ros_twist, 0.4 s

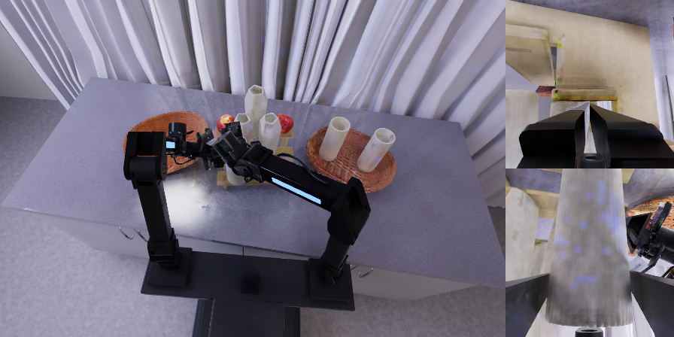R 322 73 265, 72 18 -67, -27 96 -3, 76. L 413 146 121, 33 -81 -48, 93 37 1, 0. Camera -190 -5 990, 53 2 -85, 7 -100 2

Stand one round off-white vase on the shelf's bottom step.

right_twist: {linear: {x: 0.014, y: 0.031, z: -0.046}, angular: {x: -0.01, y: 0.01, z: 0.02}}
right_gripper: {position: 0.035}
left_twist: {linear: {x: 0.000, y: 0.000, z: 0.000}, angular: {x: 0.00, y: 0.00, z: 0.00}}
left_gripper: {position: 0.000}
